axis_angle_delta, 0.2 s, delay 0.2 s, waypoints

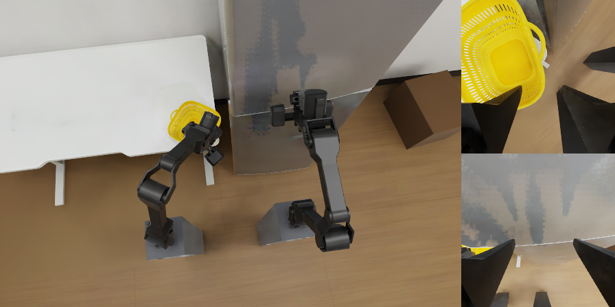R 334 -249 381, 77 1 -64, -1 -100 -2, 86. L 338 66 106, 26 -2 -97, -80 -57 -20, 59. Camera -85 14 1224, 32 -4 -95, -13 -99 0

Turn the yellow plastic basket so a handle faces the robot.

left position: 0.4 -0.3 -1.2; rotation: 0.07 0.98 -0.19 0.3; gripper: 4.4
